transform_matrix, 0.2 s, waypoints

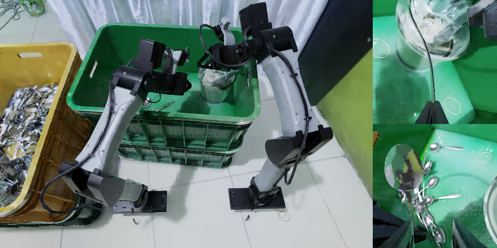R 355 -29 474, 31 75 -58, 43 -66 -62, 35. L 313 27 424, 42 -64 -65, -48 -76 43, 3. Camera -120 33 941, 48 0 -87, -3 -100 -2
right matrix: 0.847 0.430 0.312 0.355 0.059 -0.660 0.749 -0.029 0.528 -0.616 -0.585 0.474; gripper: 0.035
left matrix: 0.770 -0.484 0.417 0.313 -0.134 -0.760 -0.636 0.027 0.624 0.434 -0.650 0.424; gripper: 0.003

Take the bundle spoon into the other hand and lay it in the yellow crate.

right matrix: 0.798 0.362 0.483 0.340 0.010 -0.808 0.589 -0.082 0.603 -0.464 -0.648 0.489; gripper: 0.040
left matrix: 0.748 -0.453 0.485 0.310 -0.152 -0.828 -0.539 0.068 0.646 0.330 -0.688 0.439; gripper: 0.000
